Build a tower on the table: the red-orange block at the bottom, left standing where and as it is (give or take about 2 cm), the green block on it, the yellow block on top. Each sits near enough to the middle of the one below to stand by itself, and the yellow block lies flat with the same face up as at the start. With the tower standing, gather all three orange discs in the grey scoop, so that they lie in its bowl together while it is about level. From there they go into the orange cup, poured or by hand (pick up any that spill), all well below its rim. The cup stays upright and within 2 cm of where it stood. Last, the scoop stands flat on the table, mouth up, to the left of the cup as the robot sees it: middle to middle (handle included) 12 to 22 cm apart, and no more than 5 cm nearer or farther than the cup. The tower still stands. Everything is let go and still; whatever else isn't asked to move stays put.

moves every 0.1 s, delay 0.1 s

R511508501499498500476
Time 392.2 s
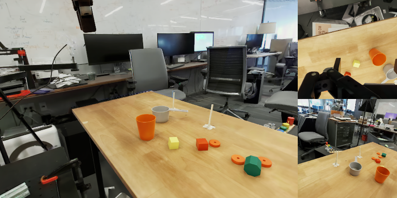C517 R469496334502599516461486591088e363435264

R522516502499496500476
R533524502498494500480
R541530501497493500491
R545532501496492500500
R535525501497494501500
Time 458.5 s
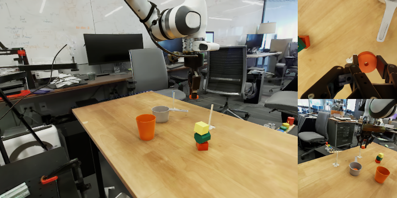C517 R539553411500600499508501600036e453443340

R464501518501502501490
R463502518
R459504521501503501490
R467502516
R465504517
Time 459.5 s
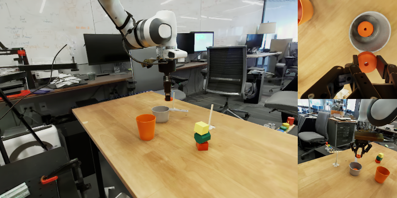C517 R515560425500600499513501599036e445441344

R482508508
R488510506
R492511505
R493513505
R494514506501501501490
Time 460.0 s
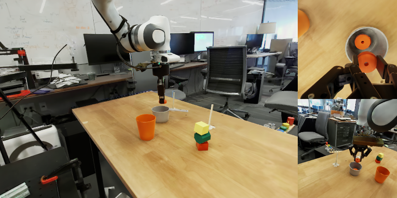C517 R511563426500600499513501599036e443441346

R494512506
R495512506
R496511506
R496512506
R496511506
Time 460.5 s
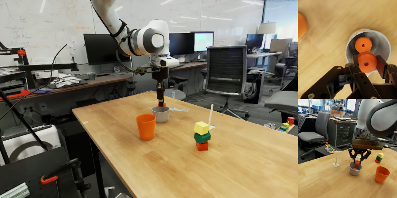C517 R510567426500600499514501599036e444442347

R496508506
R496505506
R497503506
R497502506
R497502505
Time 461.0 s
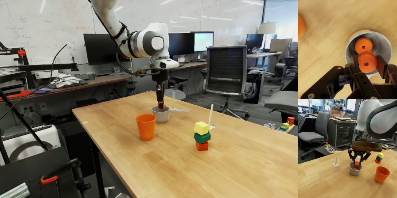C517 R509568427500600499514501599036e444443347

R499502504
R500502503
R501501502
R501500502
R501500502
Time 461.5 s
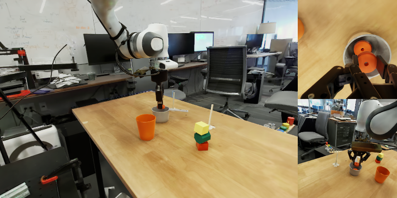C517 R509569427500600499514501599036e444443347

R501499502
hold
hold
hold
hold
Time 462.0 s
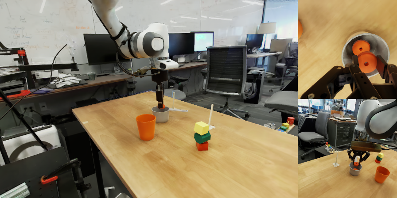C517 R509569428500600500515500599036e445444348

hold
R499510500
R498520500
R499526500
R500528501
R501519502500499499514
R502510502501499499507
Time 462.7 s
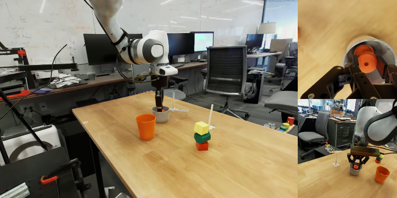C517 R508577427499600499515501599036e445446350

R502502503501499499507
R502498502
R502498502
R501498501
hold
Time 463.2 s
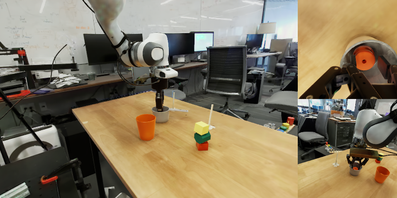C517 R509577428499600499514501599042e446448350

hold
hold
hold
hold
hold
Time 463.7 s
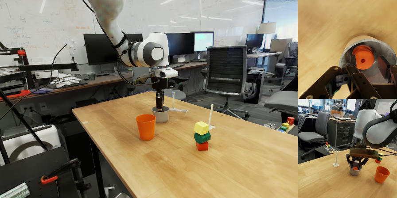C517 R509577428500600500514500599042e446447349

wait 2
R499488497
R499476496500501501500
R504463494502502508500
R507455491502503515500
R513458490503503521509
R518464492504503523509
R519476495504503524506
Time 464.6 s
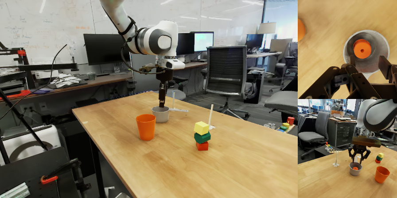C517 R512564426484599504517499598052e451446345

R519486499504503524500
R518496504504503523500
R517502506503503522500
R516506507502502520500
R515507508502502518500
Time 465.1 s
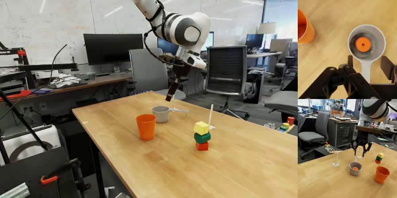C517 R518558423457590511522498597052e463454341

R513510508501501514500
R510512507501501511500
R508513507500500508500
R504510506499500506500
R503509505499500504500
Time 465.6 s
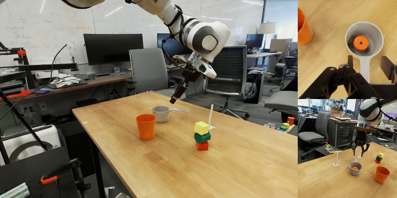C517 R522562424446583514523499597052e471466341

R501508504
R500509503
R499507501
R499505501
R499502501
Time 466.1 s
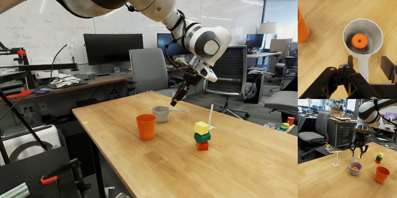C517 R522565424445582514523499597052e472471342

hold
hold
hold
hold
R500502500
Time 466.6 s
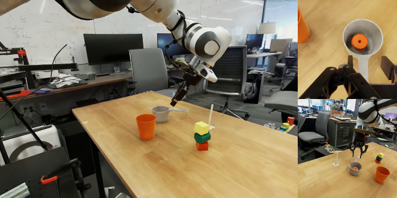C517 R522565425444582514523499597052e472472342

hold
hold
hold
hold
hold
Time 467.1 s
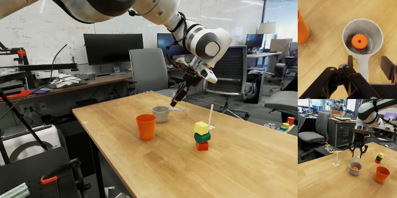C517 R522565425444582514524500597052e473474343

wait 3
R500513499
R500525499
R500532499
R502536500
R504527502501500498487
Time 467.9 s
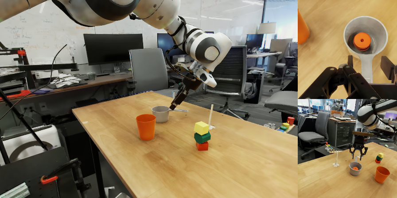C517 R521571424442581513524502597052e473476343

R505517503502500498487
R505508504502499497480
R505503504502499497490
R505502504502499498463
R504502504502499498472
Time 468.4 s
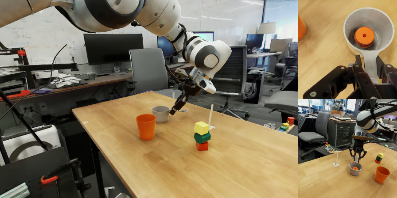C517 R521575424443581513525502597026e473478343

R504503503502499498474
R503503503502499498480
R502503503502499498480
R501503502501499499480
R499490500
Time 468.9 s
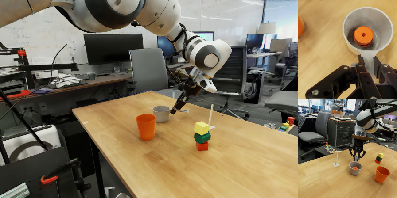C517 R522575424444581514525501597020e473478343

R498478498
R495457491500502498490
R491439483499504496490
R485430470496509492490
R479429457494513489490
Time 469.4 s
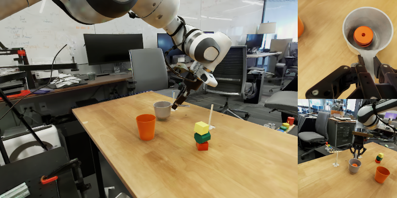C517 R525565425449584517527497596020e470468341

R476449458493512492490
R470457450492513492490
R468465445491516490490
R468467440489519488490
R466465436488520486490
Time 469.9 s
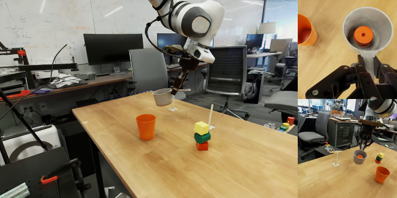C517 R522549415465592519542497591020e457442333

R464464435487520486490
R463466435487520485490
R463469436487520486490
R464473438487520486490
R465477440487521487490
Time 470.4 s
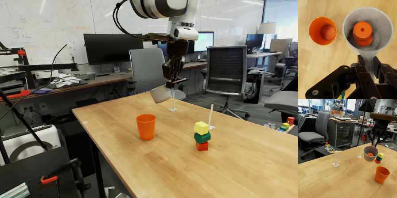C517 R516537399487599510561500579020e440424322

R467479442487521487490
R468482445486521487490
R470484448486521488490
R471487452486520488490
R473490454485520489490
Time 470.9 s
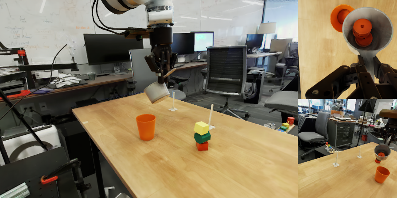C517 R508530384505600494578500563020e428417311

R474493456483521490490
R475495459483521491490
R478499464483520492490
R480502468483518492490
R484506473484516493490
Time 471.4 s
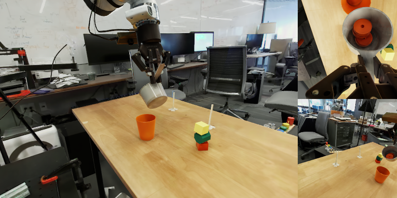C517 R502529374512596474590500543020e424416308

R487509477485515494490
R491512482487513496490
R495512486489510497490
R498511489491508497490
R499507490492506497490
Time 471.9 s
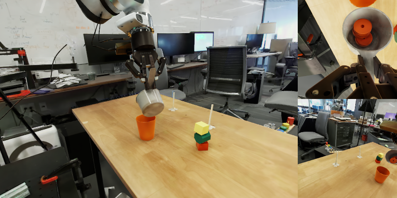C517 R499534371512592462595501531020e425416312

R499505490494504498490
R498504490495503498490
R498504490495503498490
R498504490496502498490
R498502491496502498490
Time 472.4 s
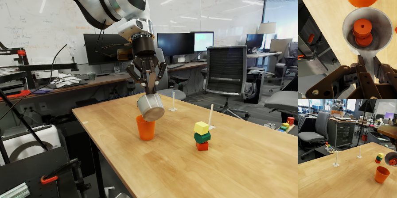C517 R499537371512590459596501529020e427417315

R499500491497502499490
R499499492497502498490
R499498492497502498490
R499498492497502498490
R498499492497501499490
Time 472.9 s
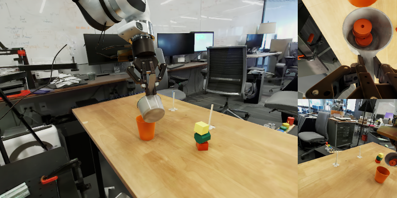C517 R499537370512590458596500528020e427418315

R498499493
R498499495
R498500497
R498500498
hold
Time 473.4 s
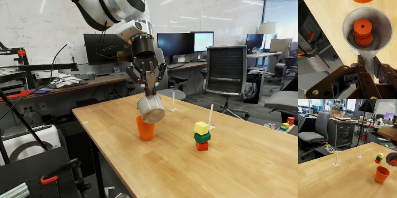C517 R498537369512589456596500527020e427418315

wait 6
R499499503496500499490
R497499507491500497490
R496500513485500495490
R496501521481500494490
R497504526478501494490
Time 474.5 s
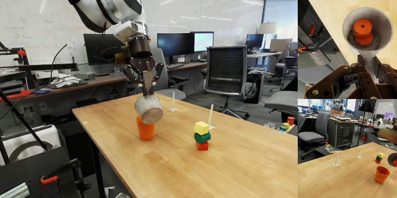C517 R496536369516583446596500528020e428420320

R499506528477501494490
R502507529477501494490
R503507529477501494490
R503506529477501494490
R502506529477502494490
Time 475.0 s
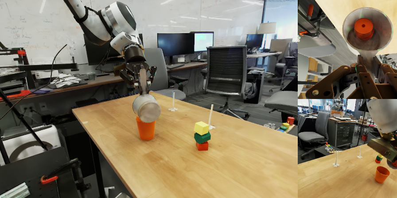C517 R493536375523562425596500529020e432430337

R501506529477502494490
R501507529477502494490
R501508529477501494490
R501508529477501494490e493570556
R502507523483501495490e492556543
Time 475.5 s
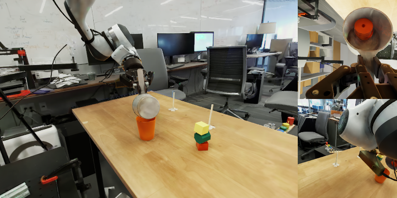C517 R492537382526537411596500528020e433445354

R502506522484501496490
R502504520485501498490
R503502518487501499490
R504503517488501499490
R503504517488500500490
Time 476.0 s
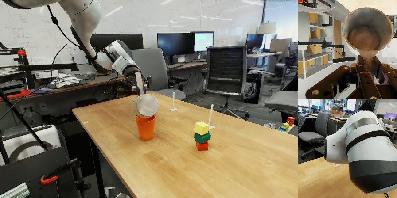C517 R491538387527519406596497527020e431461365

R502504515489500500490
R501504515489500500490
R501504515490500500490
R502503513492500501490
R502503510495500502490
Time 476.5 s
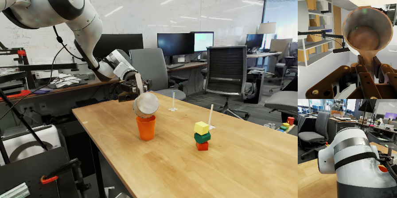C517 R490539390528508404596497528020e431471369

R502502508497500502490
R502500507498500503490
R502498506498500503490
R502499506498500503490
R502500504498500502490
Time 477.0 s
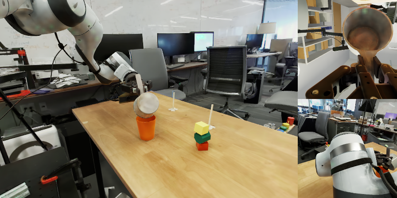C517 R491539391528507404596498528020e430475370

R501502503
R500502501
hold
hold
hold
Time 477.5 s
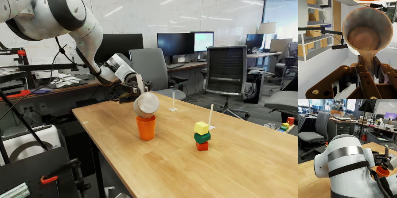C517 R491540392528505404596500528020e430476371

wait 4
R501487494502500501490
R503474488504500502490
R504463483509500503490
R505456478514500505490
R503459478520499507490
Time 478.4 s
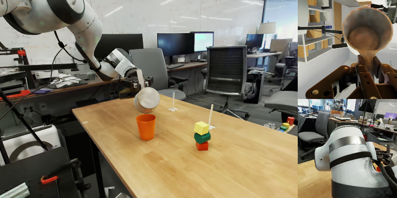C517 R493532391527509404596499527020e430468368

R499465477524499509490
R493476480527500510490
R489484483528499510490
R486493487528499510490
R484499490528500509490
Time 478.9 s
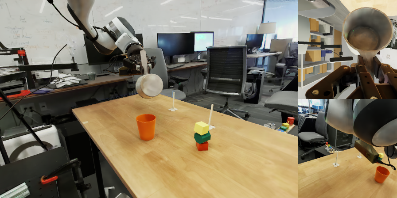C517 R495519388525540412596501528020e430445355

R482505494529500509490
R481509497529501508490
R479512500529501508490
R478514502529502508490
R477517505529502508490
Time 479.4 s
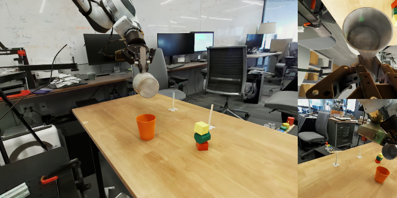C517 R493520390520569430596502529020e429430340

R477519506528502508490
R476521508528502508490
R476523509528501508490
R475524510528501509490
R475525511528501509490
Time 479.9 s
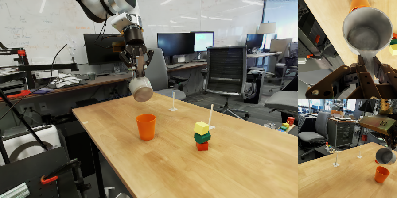C517 R489528396512590457596501529020e428422327

R474527513528502509490
R475528514528502509490
R474529515528502509490
R475530515528502509490
R475531516528502508490
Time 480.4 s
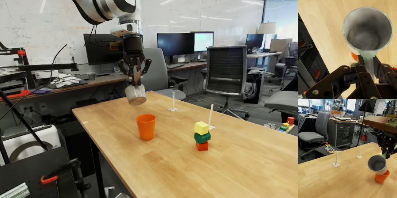C517 R484538404501599490595502530020e426419320

R476532516527502508490
R477533517527503508490
R478534517526503508490
R481536518526503507490
R484539519525503507490
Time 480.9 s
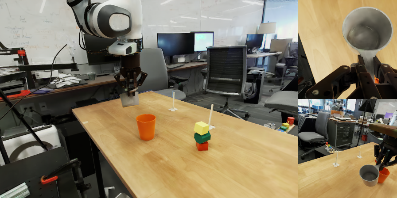C517 R476550413489596525595502532020e428420321

R487541518523504506490
R491539515519504505490
R495532510513504503490
R498526510509504502490
R500521511507504502490
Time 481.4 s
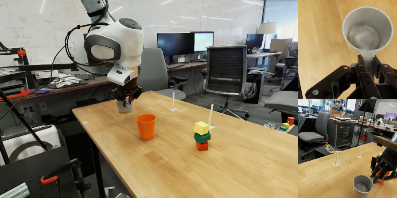C517 R471563419482586548595501532020e433424327

R500519510505504502490
R500518508504504501490
R501515505502504501490
R502514502501504501490
R502513500500505501490
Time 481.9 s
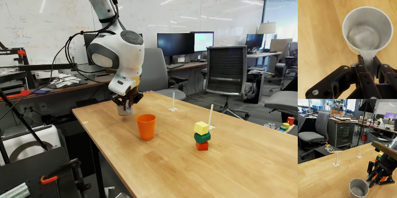C517 R470568423481583553594501533020e437427331

R502513499499505501490
R501514499499505500490
R501514499499505500490
R501511498499505500490
R502509497499505500490
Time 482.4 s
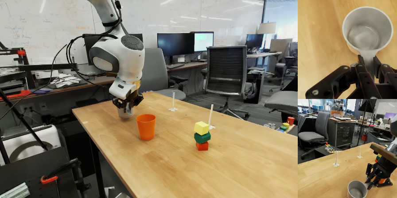C517 R469571424481582554594501533020e439429333

R502506496499505500490
R502505496499505501490
R502504496498504501490
R502504496498504501490
R501504496498504501490
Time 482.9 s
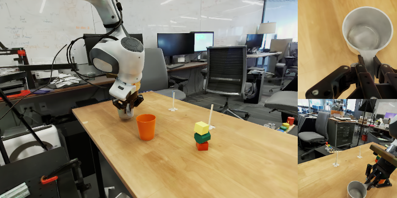C517 R470571424481582554595500532020e439430334

R500503497499504501490
R499502498499503501490
hold
hold
hold
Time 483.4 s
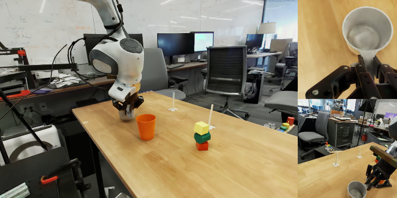C517 R470572423482583554596501529020e440430334

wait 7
R500502499
R500505499
R500507498
R500509498501500500490
R500510499
R500510499
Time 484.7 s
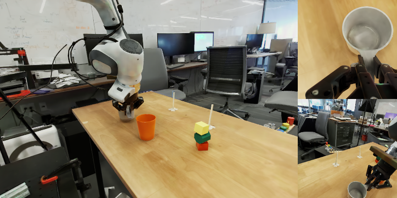C517 R470573423482583554596502528020e440430334

R501508500
R502505501
R502504502501498499530
R503503502502498499530
R503503502501499499530
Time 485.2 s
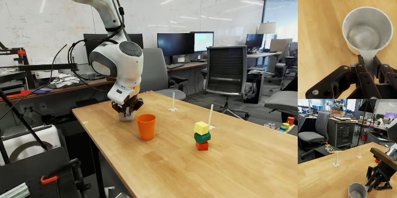C517 R469575422482583554596502529029e441431335

R502503503501499500521
R501502503501500500511
R500501503
R501490500
R502478496
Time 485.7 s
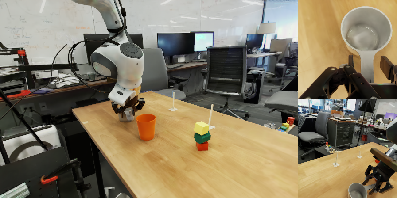C517 R470575423483582554596501529050e441431334

R505462485499500500500
R508448474
R508449460497500501500
R508455449496500501500
R505466446495500502500
